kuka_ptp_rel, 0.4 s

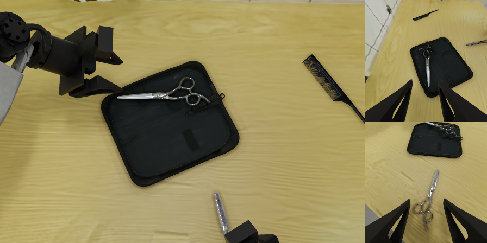R joints 35 -29 25 132 -11 -44 -5, 273 -63 62, 56 39 -73, 55 -84 -3, 67. L joints 18 35 -25 -88 -3 15 75, 563 146 102, 3 -73 -68, -100 -4 0, 52. Camera 161 18 1003, 33 1 -94, 3 -100 0

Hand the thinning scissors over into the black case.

R: PTP_REL {A1 -3.36, A2 0.75, A3 -0.19, A4 -6.28, A5 -1.43, A6 4.19, A7 2.97}
R: GRIP(49.8)
L: GRIP(53.1)
